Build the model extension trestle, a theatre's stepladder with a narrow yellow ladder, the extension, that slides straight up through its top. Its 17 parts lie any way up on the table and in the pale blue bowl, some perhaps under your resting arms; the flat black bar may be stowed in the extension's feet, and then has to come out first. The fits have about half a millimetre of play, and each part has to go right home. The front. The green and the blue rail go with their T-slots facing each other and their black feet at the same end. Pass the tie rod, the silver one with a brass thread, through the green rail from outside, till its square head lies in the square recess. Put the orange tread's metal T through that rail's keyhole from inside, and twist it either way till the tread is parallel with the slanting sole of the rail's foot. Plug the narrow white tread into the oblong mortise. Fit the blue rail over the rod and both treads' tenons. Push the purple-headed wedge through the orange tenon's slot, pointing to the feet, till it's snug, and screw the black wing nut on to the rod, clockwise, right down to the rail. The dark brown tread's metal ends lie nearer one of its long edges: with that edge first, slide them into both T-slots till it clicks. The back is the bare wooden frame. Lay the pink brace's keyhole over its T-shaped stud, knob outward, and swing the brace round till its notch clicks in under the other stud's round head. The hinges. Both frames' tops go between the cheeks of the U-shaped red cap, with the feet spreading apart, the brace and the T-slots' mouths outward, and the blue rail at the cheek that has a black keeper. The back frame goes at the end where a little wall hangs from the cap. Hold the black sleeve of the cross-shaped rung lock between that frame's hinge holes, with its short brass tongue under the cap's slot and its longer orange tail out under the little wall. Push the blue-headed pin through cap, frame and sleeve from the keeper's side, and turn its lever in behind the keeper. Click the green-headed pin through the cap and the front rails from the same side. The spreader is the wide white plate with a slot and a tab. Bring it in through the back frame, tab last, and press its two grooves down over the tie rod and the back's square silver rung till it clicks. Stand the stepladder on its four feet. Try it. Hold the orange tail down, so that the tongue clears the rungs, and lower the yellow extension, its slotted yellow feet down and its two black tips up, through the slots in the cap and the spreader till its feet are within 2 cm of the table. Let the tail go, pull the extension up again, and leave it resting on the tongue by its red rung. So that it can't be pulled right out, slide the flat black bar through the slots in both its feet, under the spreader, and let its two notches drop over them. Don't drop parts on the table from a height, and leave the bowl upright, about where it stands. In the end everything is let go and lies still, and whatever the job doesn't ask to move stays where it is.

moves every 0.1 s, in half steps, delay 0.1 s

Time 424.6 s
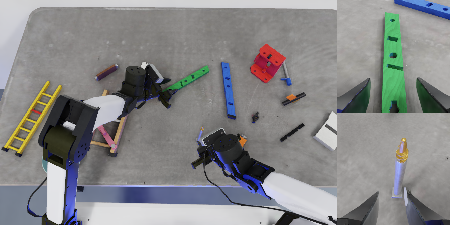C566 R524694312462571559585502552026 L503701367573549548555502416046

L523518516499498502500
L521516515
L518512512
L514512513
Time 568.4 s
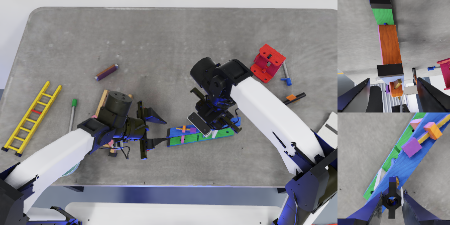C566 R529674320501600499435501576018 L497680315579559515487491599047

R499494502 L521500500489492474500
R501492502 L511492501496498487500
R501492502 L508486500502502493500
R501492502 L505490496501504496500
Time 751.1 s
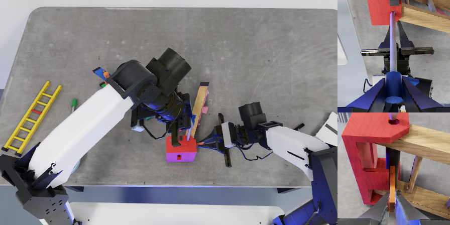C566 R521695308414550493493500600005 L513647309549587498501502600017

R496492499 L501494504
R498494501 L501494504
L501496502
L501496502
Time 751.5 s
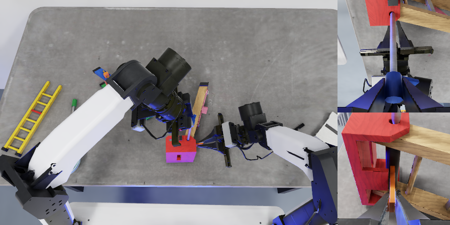C566 R521694308413549493492500600005 L513647309549587499501501600017

hold
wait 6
R502504499501500498497
R502508501500500494497
R505512503500502492497
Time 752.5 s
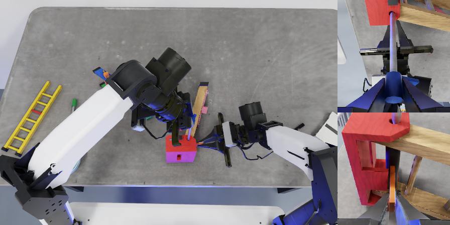C566 R521694308413548493492501600005 L513646309550587499501501600017

R505516505501502489497
R505514505502502491497
R504510505502502493497
R503508503
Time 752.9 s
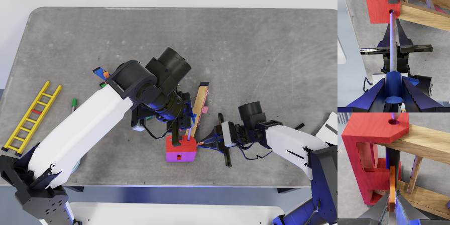C566 R521695308414550493492501600005 L513646309550587499501501600017

R503506503
R504506505
R503508503
R503508503
R503506503
R503508503
R503508503
R503506503
R503506503
R503508503
R503508503
R503508503
R503508503
R503506503
R503506503
R503508503
R503508503
R503508503
R503508503
R503508503
R502506501
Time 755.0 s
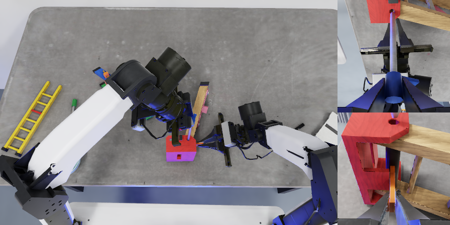C566 R522695309414551494493500600005 L513646309550587499501501600017

R502504501
R502504501
R502504501
R500504500 L498504499501500498490
R498506501 L495506497503500495490
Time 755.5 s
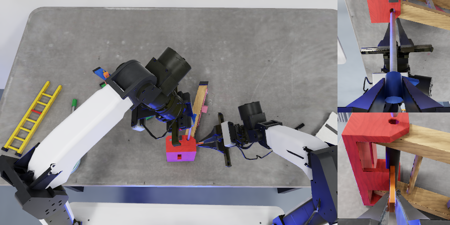C566 R521695309414551494493500600005 L513646309550586500501500600017

R500506500 L498506499
R500506500
R502506499
R502504499 L499504498
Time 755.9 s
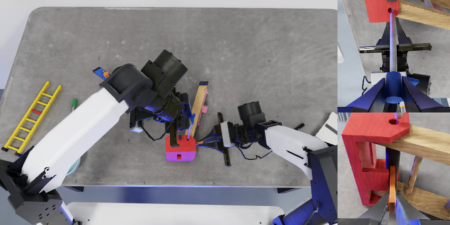C566 R521695309414551494492499600005 L513646309552586501501498600017

R501506498 L499510498
R501506498 L499514498
R502504499 L499516498
R502504499 L502514499
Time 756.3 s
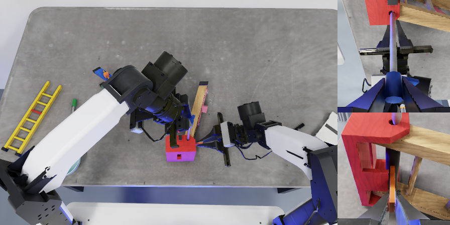C566 R521695309414551494492499600005 L513649309551586501501499600017

R501506498 L502514501
R501506498 L502514501
R502504499 L502514501
R504504499 L502516501
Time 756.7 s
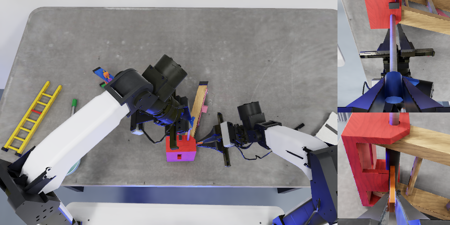C566 R521695309414551494492499600005 L513651308552586500501499600017

R504504499 L502516501
R502504499 L502516501
R502504499 L502516501
R502504499 L502516501
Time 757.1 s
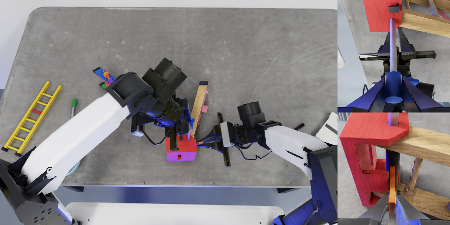C566 R521696309414551494493499600005 L513653308552585500501499600017

R502504499 L502520501
R500500500500500500497 L500500500
L500500500500500500490
hold
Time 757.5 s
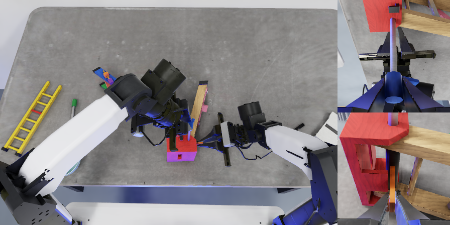C566 R521696309415552494493499600005 L513653309553585501501499600017

hold
hold
hold
R502500499 L504500501497500505490
L508496500496500509490
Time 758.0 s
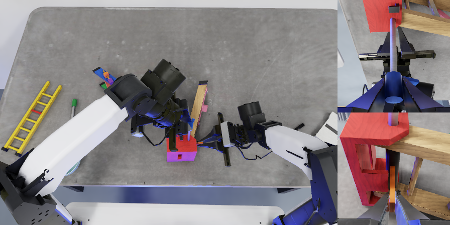C566 R521696309414551494493499600005 L513653309551586500501499600017

L506496498498500509490
hold
hold
hold
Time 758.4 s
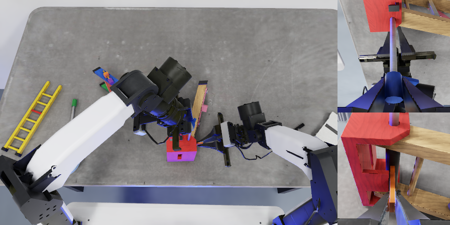C566 R521696309414551494493499600005 L514652309549587500502499600017

L500506500
L500512500
L500514500
L500516500
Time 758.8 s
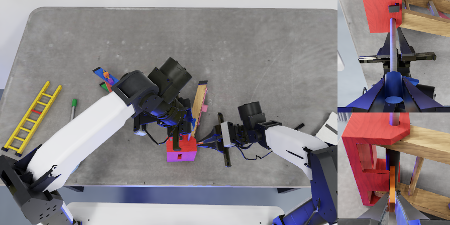C566 R522696309414551494493500600005 L514654309549587500502499600017

L500516500
L500514500
L500512500
L500512500
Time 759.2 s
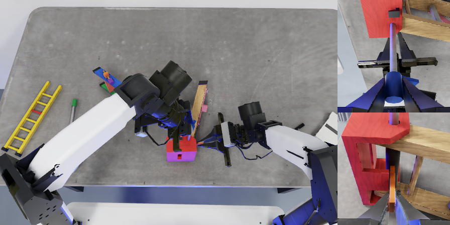C566 R522696309414551494493499600005 L514657309548587500502499600017

L500510500
L498504501
L498500501
hold
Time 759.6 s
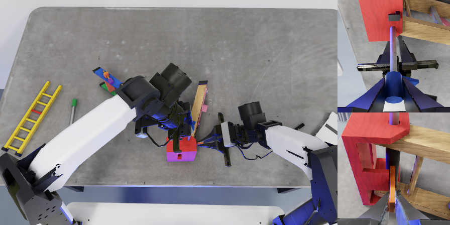C566 R522696309414551494493499600005 L514658309548587500501499600017

hold
hold
R499502498500500500514
R499502498500500500514
R499502498499500498510
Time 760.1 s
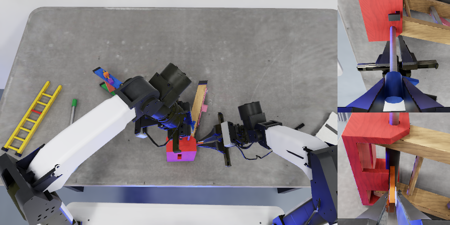C566 R521695309414551494493499600016 L514658309549587500501499600017

R501502498
R504504499
R504504499
R504504499 L500502500498498499490
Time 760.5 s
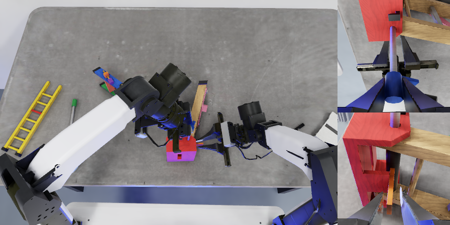C566 R521695309414551494492499600017 L514658309549587500501499600017

R502504499 L498504501
R502504499
R504504499
R504504499 L500506500
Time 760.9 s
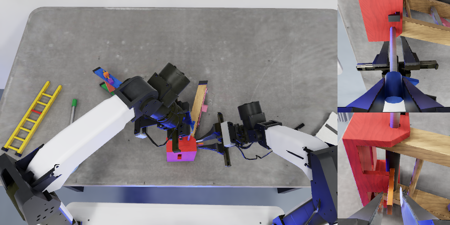C566 R521695309414551494492499600017 L514658309550587500501500600017

R502504499 L502512499
R502504499 L502516499
R502504499 L502516499
R502504499 L502516499
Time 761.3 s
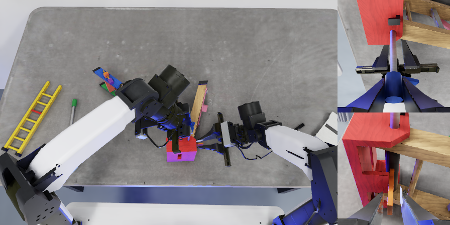C566 R521695309414551494492499600017 L514661309549587500501500600017

R504504499 L502514499
R504504499 L502514499
R502506499 L500516500
R502506499 L500516500
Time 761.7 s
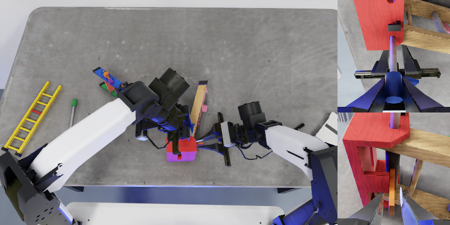C566 R521695309414551494492499600017 L514663309549587500500500600017

R502506499 L502516499
R502504499 L502516499
R504506499 L502518499
R504504499 L502518499
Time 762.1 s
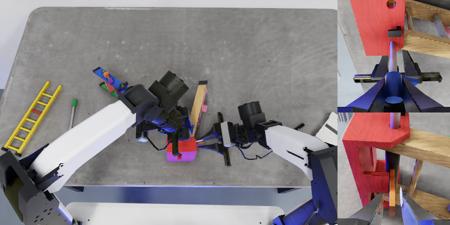C566 R521695309414551494492499600017 L514666309550587500500500600017

R502504499 L502520499
R502504499 L502518499
R502504499 L502518499
R502504499 L502518499
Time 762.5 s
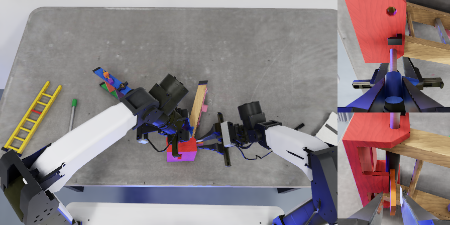C566 R521695309414551494492499600017 L514669309550587500500500600017

R502504501 L502518499
R502504499 L502518499
L502518499
L502518499
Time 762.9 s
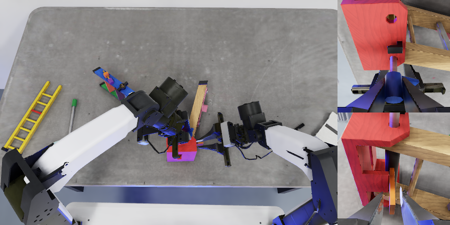C566 R521695309415552494493499600017 L514672309550587500500500600017

L502518499
L502520499
L500520500
L500522500
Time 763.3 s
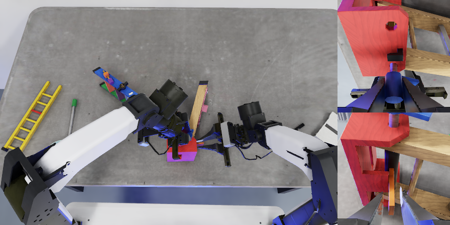C566 R521696309415552494493499600017 L514675309550586500501500600017

L500522500
L500522500
L500516500
L500512500
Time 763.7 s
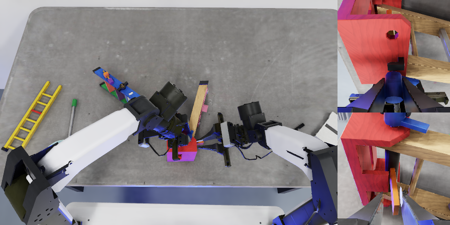C566 R521696309415552494493499600017 L514676309550586500500500600017

L500512500
L500512500
L500510500
L500508500
L500510500
L500510500
L500508500
L500508500
L500508500
L500508500
L500508500
L500508500
L500508500
L500500500500500500490
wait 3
R517488502 L500502500500500500514
R530478502 L500502500500500500512
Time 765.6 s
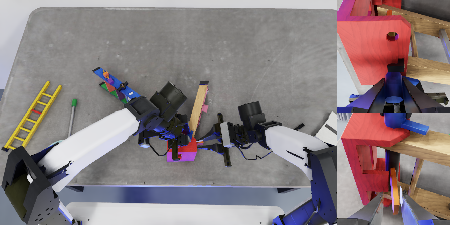C566 R522696309415552494493500600017 L514677309550586500500500600018

R527476501 L500500500500500500509
R520478499 L500496500503506503500
R518480497 L500496500504512507500
R516480500 L502494499505514509500
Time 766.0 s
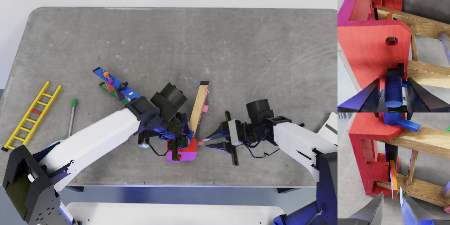C566 R528692309415553495494500600017 L514678309548588499504500600027

R512482499 L501494498504514507500
R510484499 L499494498504512507500
R508484500 L499494498504510505500
R504488501 L499494498505520511500
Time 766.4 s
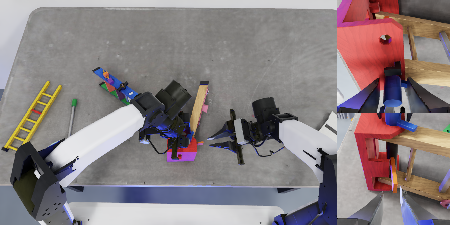C566 R531690309415553494493500600017 L514678309543590497511498599027

R500490500 L501492498509530518500
R498492501 L499494496510534522500
R498492501 L496494495510536522500
R496492501 L495494495508536523500
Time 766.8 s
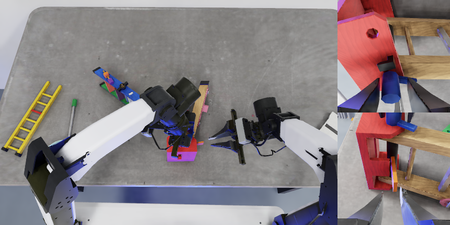C566 R531690309415553494493500600017 L515677309531595495531495595027

R496494501 L493494498509536525500
R496492501 L493494496511536524500
R496492501 L493494496511538524500
R498494501 L493494496509538525500
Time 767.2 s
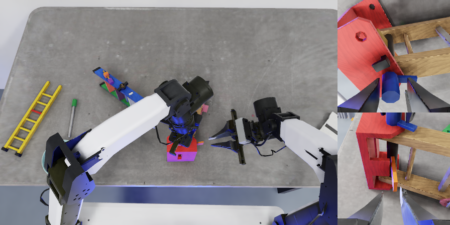C566 R531690309415553494493500600017 L514677309518598495549495587027

R496492501 L493494498509536525500
R496492501 L493494498509536525500
R496494501 L493492498511536524500
R496494501 L493494498507524517500
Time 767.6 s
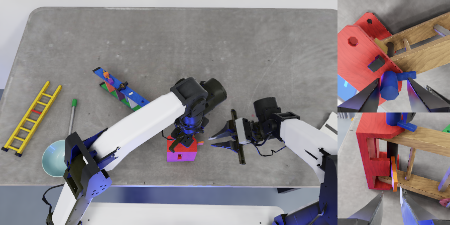C566 R531690309415553494493500600017 L514677309503600498567499574027

R496492501 L491496498502512508500
R496492501 L494496500
R496494501 L496496501
R496494501 L498496501
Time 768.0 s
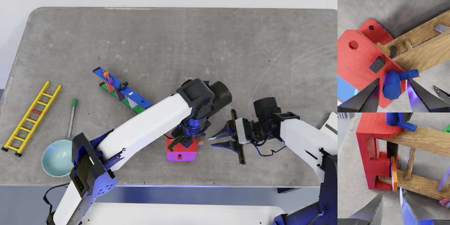C566 R531690309415553494493500600017 L514677308500600499571501571027

R496492501 L498496501
R496492501 L498496501
R496494501 L498496499
R498494501 L498496501
R496492501 L498496501
R496492501 L498496501
R496494501 L500496500
R496494501 L500496500
R496492501 L498496501
R496492501 L500496500
R496494501 L500496500
R496494501 L500496500
R496492501 L500496500
R496492501 L500496500
R496494501 L500496500
R498494501
R498492501 L500496500
R496494501 L500496500
R496494501 L500496500
R496492501
R496492501 L500498500
R496494501 L501502502
R496494501
R496494501
R496494501 L500502500500500500472
R496492501 L500502500500500500472
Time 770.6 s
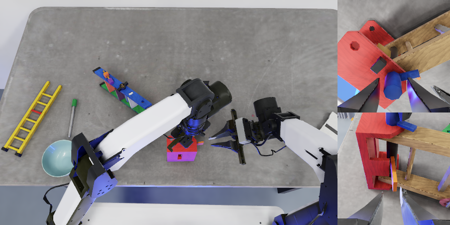C566 R531690309415553494493500600017 L514676308500600499571501570017

R498494501 L500502500500500500484
L500502500500500500484
L500502500500500500484
hold
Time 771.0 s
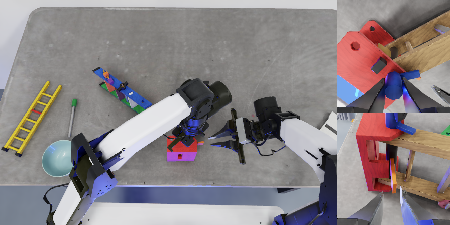C566 R531689309415552494493499600017 L514676308500600499571501570016

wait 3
L500502500
L500504500
hold
hold
L500504500501546502490
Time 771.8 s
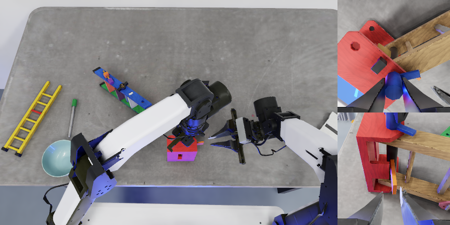C566 R530689309415552494493499600017 L514676308500600500574500567016

L500504500501592502490
L500502500502620501490
L500502500501626502490
L500504500501628502490
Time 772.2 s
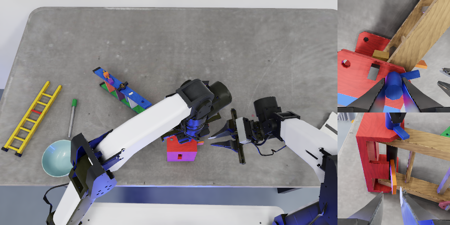C566 R530689309415552494493499600017 L513676308500600500600500505016

L500504500501630502490
L502504499501630502490
L502504499501630502490
L500504500500630500490
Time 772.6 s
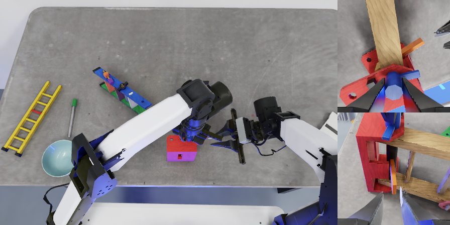C566 R530689309415552494493499600017 L513676308500600501574501432016

L500504500500630500490
L502504499500630500490
L501504498499630502490
L501504498499630502490
